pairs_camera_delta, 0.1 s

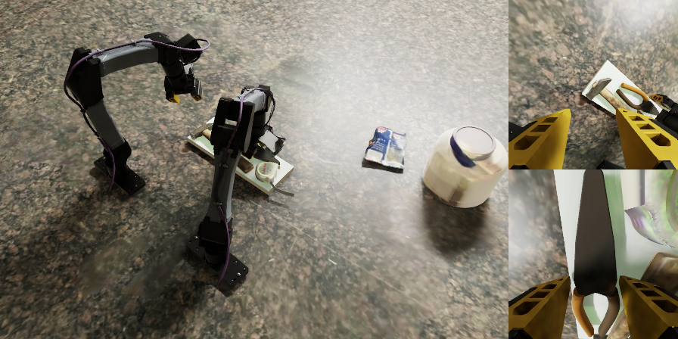R 7 -67 1541, 0 64 77, -60 61 -51, 60. L -223 -237 1499, 16 48 86, 99 -8 -14, 56. Camera 1172, 0 -64 -77

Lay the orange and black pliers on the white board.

R: position x=+0 y=-2 z=-4 rotation rx=-0.6 ry=+0.3 rz=+0.4 grip=+5 | L: position x=+0 y=+0 z=+0 rotation rx=+0.1 ry=+0.1 rz=+0.0 grip=+1
